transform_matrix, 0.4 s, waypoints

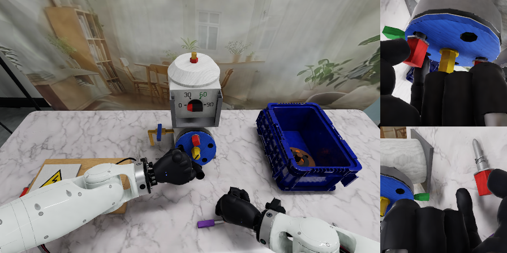R 398 -143 36, 52 -16 -84, -45 -89 -11, 31, tips -18 -136 198, -6 -171 192, -30 -138 95, -13 -136 83, 2 -128 80. L 473 -5 110, 50 -28 -82, 27 -85 45, 15, tips -27 155 182, -18 167 177, -29 139 86, -18 136 76, 1 130 70. Camera 166 -11 624, 68 0 -73, 0 -100 0
right matrix: 0.726 -0.448 0.522 0.398 -0.430 -0.888 -0.164 -0.143 0.536 -0.105 -0.837 0.036; gripper: 0.031; thumb: -0.018 -0.136 0.198; index: -0.006 -0.171 0.192; middle: -0.030 -0.138 0.095; ring: -0.013 -0.136 0.083; little: 0.002 -0.128 0.080
left matrix: 0.823 0.270 0.500 0.473 0.447 -0.851 -0.275 -0.005 0.352 0.450 -0.821 0.110; gripper: 0.015; thumb: -0.027 0.155 0.182; index: -0.018 0.167 0.177; middle: -0.029 0.139 0.086; ring: -0.018 0.136 0.076; little: 0.001 0.130 0.070

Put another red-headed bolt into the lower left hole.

right matrix: 0.726 -0.448 0.521 0.395 -0.431 -0.888 -0.163 -0.143 0.536 -0.106 -0.838 0.014; thumb: -0.018 -0.137 0.198; index: -0.006 -0.170 0.192
left matrix: 0.827 0.260 0.498 0.470 0.439 -0.853 -0.283 -0.005 0.351 0.452 -0.820 0.111; gripper: 0.031; thumb: -0.033 0.149 0.186; index: -0.023 0.175 0.182
